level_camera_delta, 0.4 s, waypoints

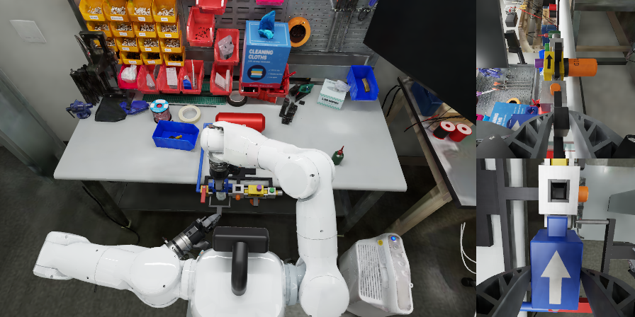R -61 971 543, -5 100 2, -4 1 -100, 40. L -68 1039 445, 73 0 68, 0 100 0, 14. Camera 1061, 1 83 56, 100 -1 0

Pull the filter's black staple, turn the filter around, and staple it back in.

R498502497500500500460 L500500500500500500486
